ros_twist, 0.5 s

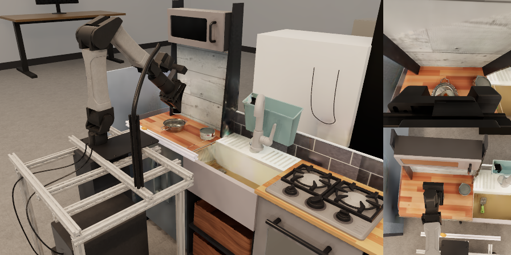R 382 43 201, 71 0 -70, 1 -100 2, 31. Camera -437 -950 679, 62 67 -40, 74 -68 0

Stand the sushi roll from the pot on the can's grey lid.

twist: {linear: {x: 0.045, y: -0.193, z: -0.007}, angular: {x: 0.01, y: 0.06, z: -0.97}}
gripper: {position: 0.020}
